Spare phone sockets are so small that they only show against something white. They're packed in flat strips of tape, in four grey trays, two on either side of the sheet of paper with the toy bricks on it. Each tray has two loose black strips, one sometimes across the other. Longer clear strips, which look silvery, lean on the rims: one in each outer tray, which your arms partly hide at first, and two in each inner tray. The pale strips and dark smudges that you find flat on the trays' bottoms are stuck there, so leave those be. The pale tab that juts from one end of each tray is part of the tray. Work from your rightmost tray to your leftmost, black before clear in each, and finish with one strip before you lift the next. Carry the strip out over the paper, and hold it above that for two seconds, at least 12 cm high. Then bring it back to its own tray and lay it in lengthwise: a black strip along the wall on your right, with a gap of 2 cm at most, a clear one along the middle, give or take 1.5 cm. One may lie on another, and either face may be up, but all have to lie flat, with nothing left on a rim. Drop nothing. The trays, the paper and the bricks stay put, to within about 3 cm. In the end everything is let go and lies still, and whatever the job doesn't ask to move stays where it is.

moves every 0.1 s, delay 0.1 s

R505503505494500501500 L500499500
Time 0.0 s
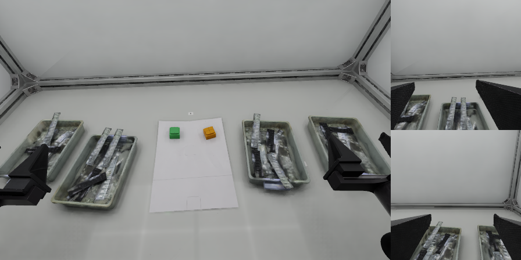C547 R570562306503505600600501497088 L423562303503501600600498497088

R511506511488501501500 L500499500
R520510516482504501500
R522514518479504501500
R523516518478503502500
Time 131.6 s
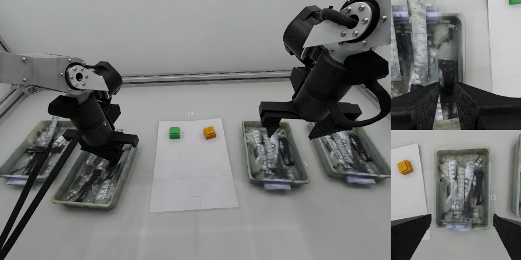C547 R550578319502598518600499491087 L446601319499600502599501488021

L500514497
L501512497
L501511498
L500510498
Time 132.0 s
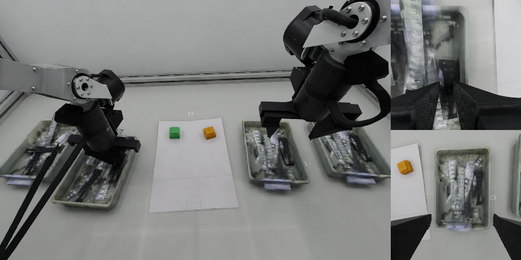C547 R550578319502598518600499491087 L446605319499600501599501488021

L500508498
L500506497
L499504498499501500514
L498503498499501500508
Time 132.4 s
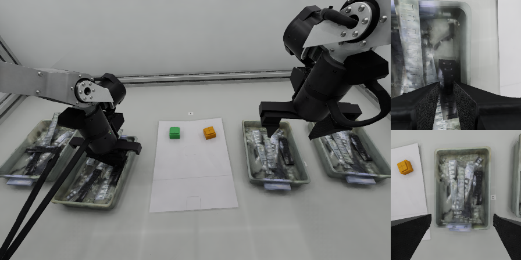C547 R550578319502598518600499491087 L446607319499600501599501488022

L498503498499501500505
L499503498
L499502498
L500502499
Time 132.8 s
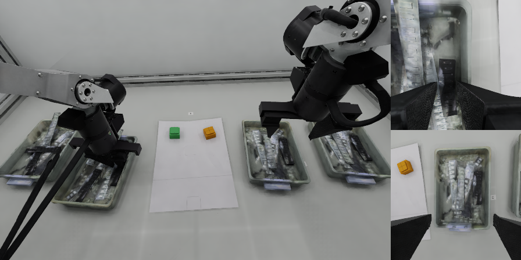C547 R550578319502598518600499491087 L446607318499600501599501487029

L500502499
L499502499
hold
hold
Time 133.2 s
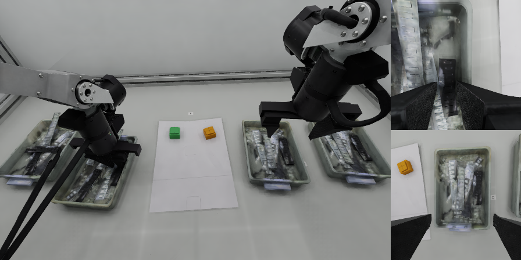C547 R550578319502598518600499491087 L446608318499600501599501487029

L501493499
L500485499
L497471498500502500508
L494460498501503499508
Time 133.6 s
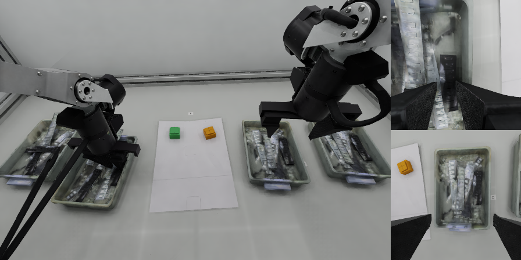C547 R550578319502598518600499491087 L445605317498600498599502486031

L486470494502503499505
L479486489502503500500
L477498483500502500500
L480501484499502500500
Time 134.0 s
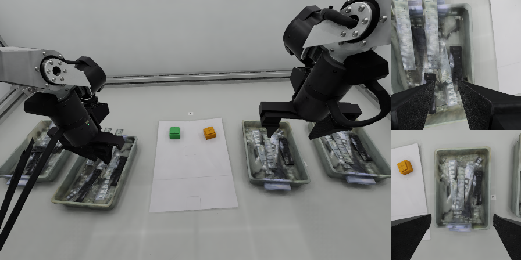C547 R550578319502598518600499491087 L439596314499600500598501481037

L484501488
L491500493
L492500494500501500500
L492499495
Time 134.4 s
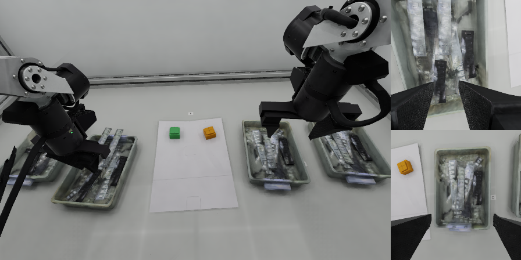C547 R550578319502598518600499491087 L434597310499600499598501479037

L492499495501501500500
L494499496
L494499496
L493499496
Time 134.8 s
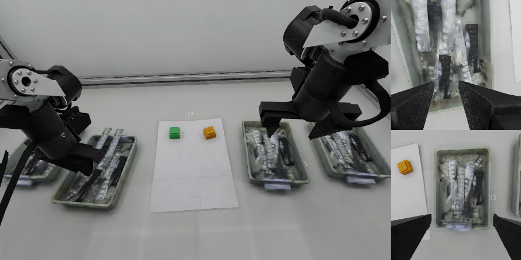C547 R550578319502598518600499491087 L431597308499600499597501477037

L493499496501501500500
L496499497
L498499499
hold
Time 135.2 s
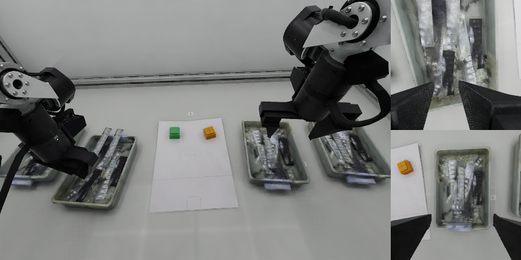C547 R550578319502598518600499491087 L429597306499600499597501477037

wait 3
L501509500
L503517499
L503519496
L502518496
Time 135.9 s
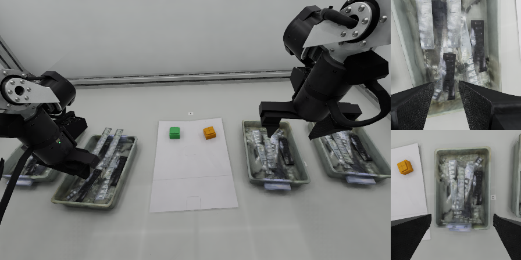C547 R550578319502598518600499491087 L429600307499600502597501477037

L502515497
L502512498
L502510498
L502509498
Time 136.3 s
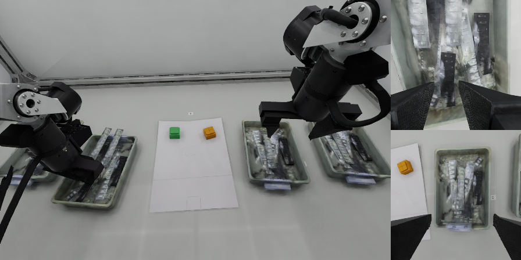C547 R550578319502598518600499491087 L430605306499600501597501476037

L501509498
L501508498
L501507499
L501505499
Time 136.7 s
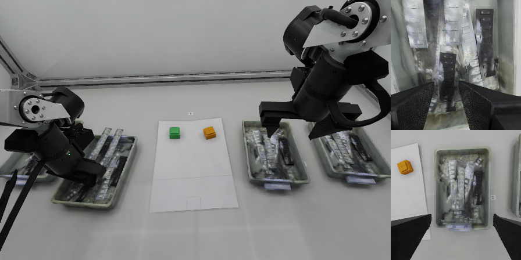C547 R550578319502598518600499491087 L430607306499600501597501476037

L501503499499500500475
L501502499499500500475
L501502499499500501485
L500502499499500501491
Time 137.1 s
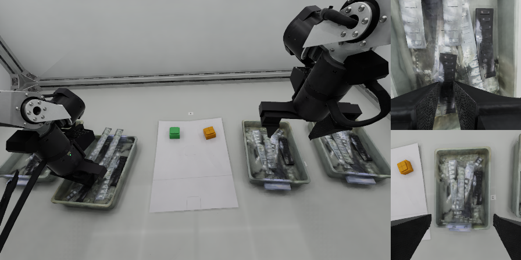C547 R550578319502598518600499491087 L430608306500600501597500476021

L500502499499500501491
L500502498499500500492
L500502499
L500502499
L500502499
L500502499
L500502499
L500502499
L500502499
L500502499
L500491499
L500480499
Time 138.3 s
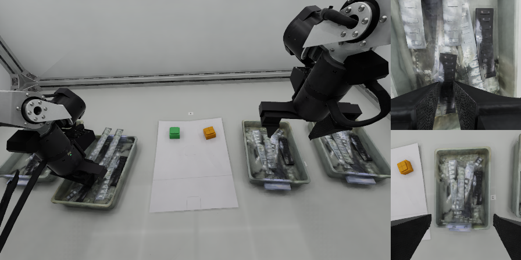C547 R550578319502598518600499491087 L430608306499600501597501476021

L509466504500499500490
L519456511502498500490
L528464516503498500490
L531475518503498500490
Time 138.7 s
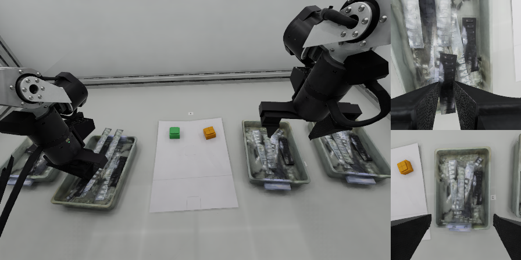C547 R550578319502598518600499491087 L434597307499600498598501479021

L532482517
L532484516501499499490
L532483516501498499490
L533483516502498499490
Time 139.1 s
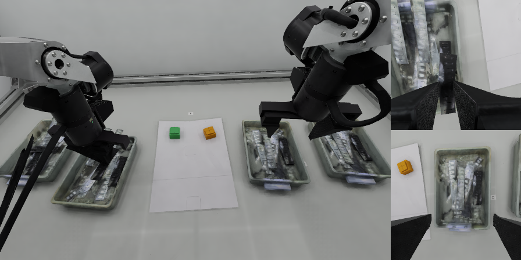C547 R550578319502598518600499491087 L446591312499600499598501482021

L534483516502498499490
L533483516501498499490
L533483516501498499490
L534482516502498499490
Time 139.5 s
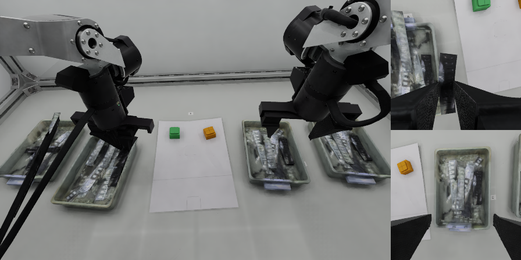C547 R550578319502598518600499491087 L459586318499600499599501485021

L535481516502498499490
L534482516
L521487511
L519487510502499499490
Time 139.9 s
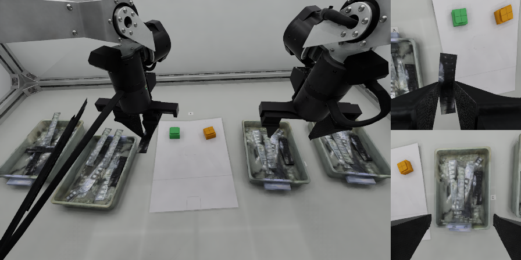C547 R550578319502598518600499491087 L471582323499600499599501487021

L519487508
L521488510501498499490
L513491506
L510491506
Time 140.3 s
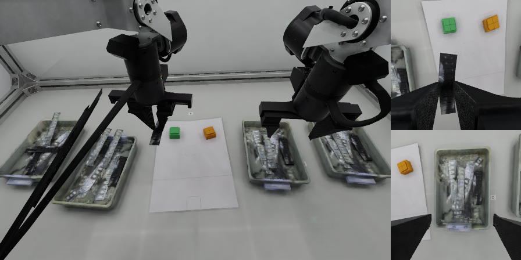C547 R550578319502598518600499491087 L477579326499600499599501490021

L511491504
L512492504
L510493504
L508492504
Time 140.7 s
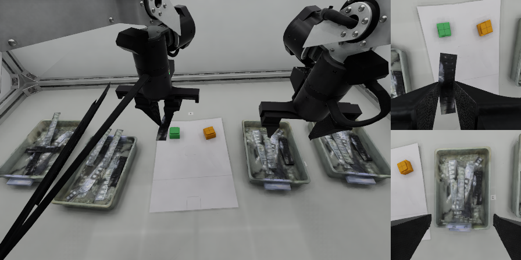C547 R550578319502598518600499491087 L481578328499600500600501490021

L508493503501499499490
L508493502
L508493502
L505494502
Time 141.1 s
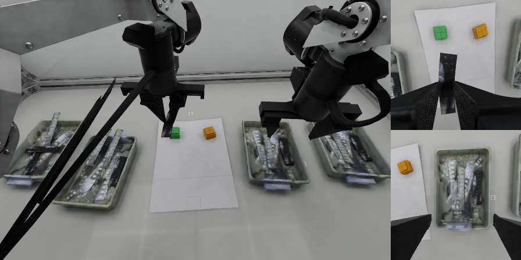C547 R550578319502598518600499491087 L483576329499600500600501491021

L502495501
L501496500
L500496499
L500497499
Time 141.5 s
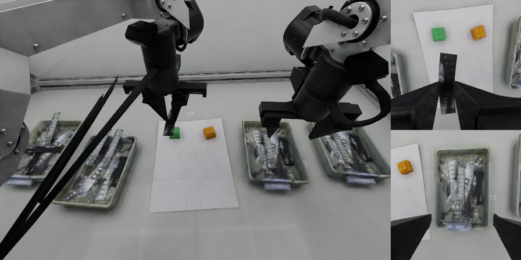C547 R550578319502598518600499491087 L484576329499600500600501491021

L500497499
L500498499
hold
hold
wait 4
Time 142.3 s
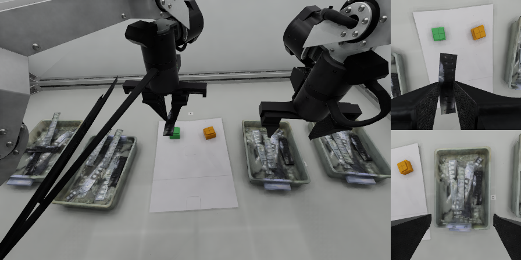C547 R550578319502598518600499491087 L484576329499600500600501491021

hold
hold
hold
hold
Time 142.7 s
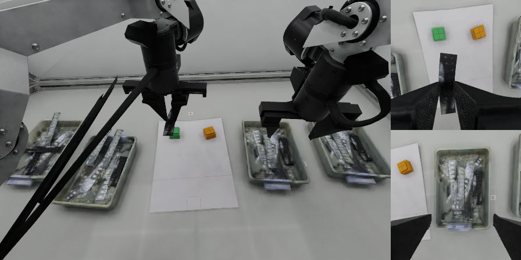C547 R550578319502598518600499491087 L484576329499600500600501491021

hold
hold
hold
hold
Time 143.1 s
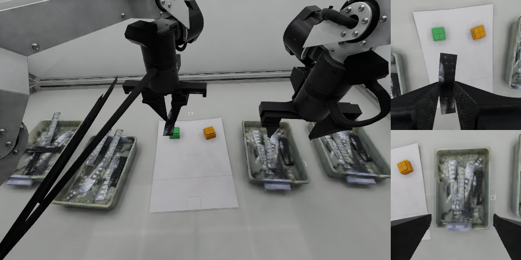C547 R550578319502598518600499491087 L484576329499600500600501491021

hold
hold
hold
hold
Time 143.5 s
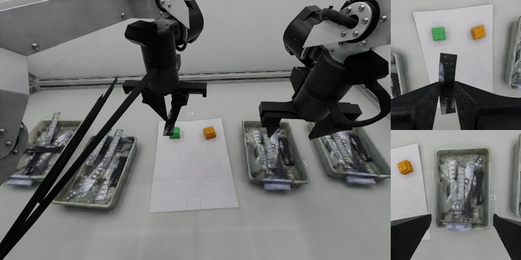C547 R550578319502598518600499491087 L484576329499600500600501491021

hold
hold
hold
L488505497
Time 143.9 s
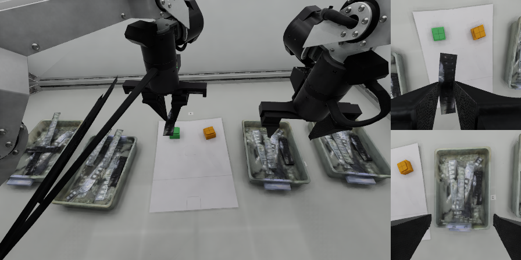C547 R550578319502598518600499491087 L484576329499600500600501491021

L476511493
L467516490
L463520489498498502490
L464521488
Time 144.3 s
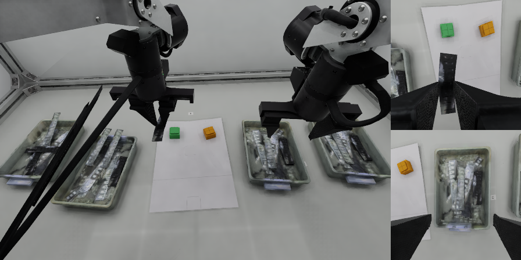C547 R550578319502598518600499491087 L477579326500600501600500492021

L465519489
L465518489
L465518489
L465518489
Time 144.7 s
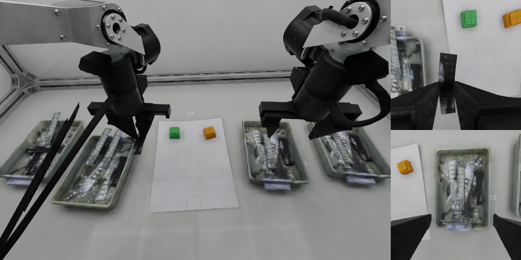C547 R550578319502598518600499491087 L464585322499600500600501492021

L466518489
L467518489
L467519489
L475524492
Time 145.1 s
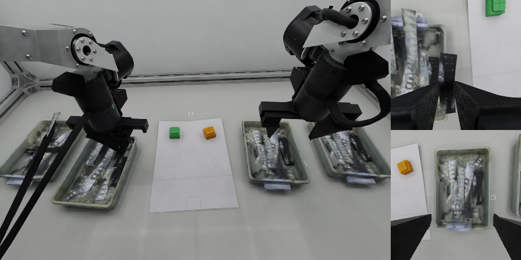C547 R550578319502598518600499491087 L452591319499600500600501492021

L483526494
L490522495
L494519497
L498517499
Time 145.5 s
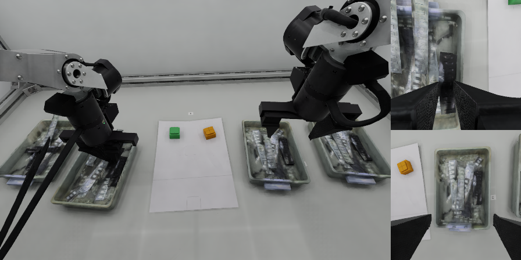C547 R550578319502598518600499491087 L446599317499600500600501493021

L499515500
L499513500
L499511501
L499510500
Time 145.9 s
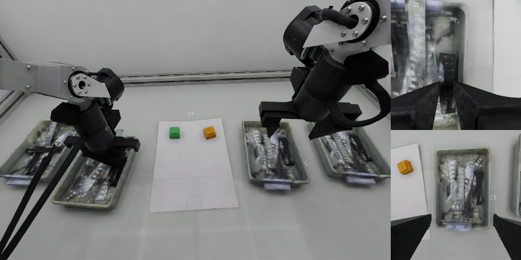C547 R550578319502598518600499491087 L446603317499600500600501493021

L499509500
L499507500
L498506500
L497504501500500500514
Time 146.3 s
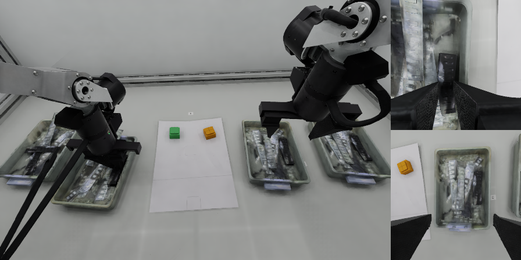C547 R550578319502598518600499491087 L446606316499600500600501493021

L496503501500500500509
L497502501500500500505
L498502501
L498502501
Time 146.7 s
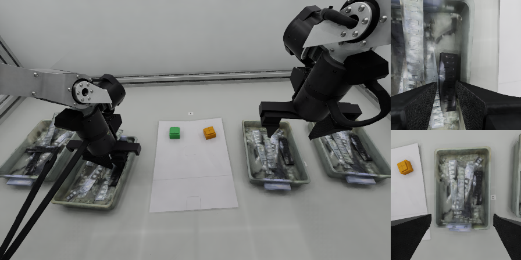C547 R550578319502598518600499491087 L446606316499600500600501493030

L498501501
hold
hold
hold
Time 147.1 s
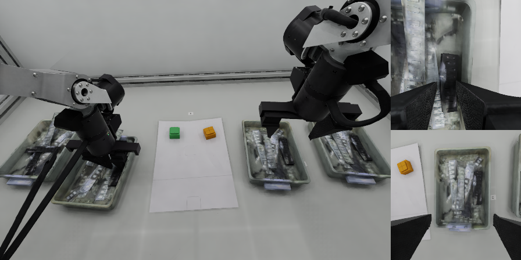C547 R550578319502598518600499491087 L446606317499600500600501493030

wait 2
L500491500
L500483500
L498472507505503499506
L495463515511505498506
L491474521512505498500
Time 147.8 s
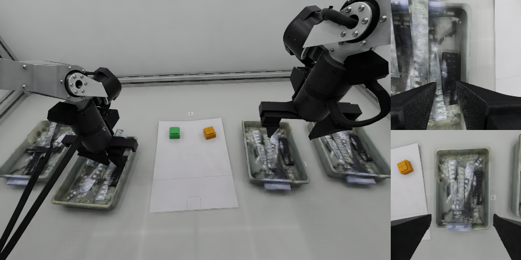C547 R550578319502598518600499491087 L445601317500600503599501490033

L490489522509504499500
L491498519507503499500
L495499511504501500500
L496499509504501500500
